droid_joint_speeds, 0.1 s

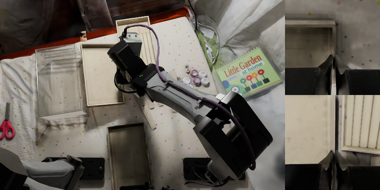R joints 44 106 64 -9 7 38, 320 80 49, 53 35 -78, 16 -94 -31, 4. L joints -114 76 34 -34 -11 -30, -72 31 21, 7 -30 -95, -99 -14 -3, 4. Camera 67 5 771, 24 0 -97, 0 -100 0

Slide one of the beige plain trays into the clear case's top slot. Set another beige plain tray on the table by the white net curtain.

[-0.01, 0.00, 0.00, 0.00, 0.00, 0.00, 1.00, 0.00, 0.00, 0.00, 0.00, 0.00, 0.00, 1.00]
